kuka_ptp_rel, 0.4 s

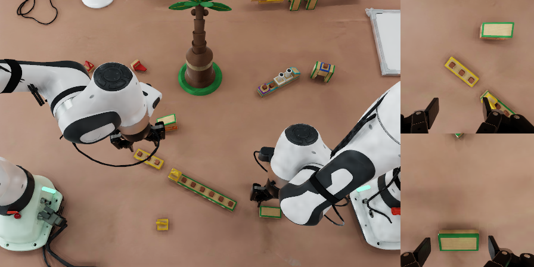R joints 53 5 41 -165 52 166 49, -30 -202 33, -24 2 -97, -7 -100 0, 82. L joints -38 -20 -38 -158 -18 139 -73, 111 169 164, 0 -1 -100, 22 -97 1, 65. Camera -236 -6 1048, 40 2 -92, 0 -100 -2

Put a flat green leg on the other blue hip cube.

R: PTP_REL {A1 0.06, A2 2.92, A3 0.10, A4 0.64, A5 -0.08, A6 2.46, A7 -0.37}
R: GRIP(82.4)
L: GRIP(64.6)
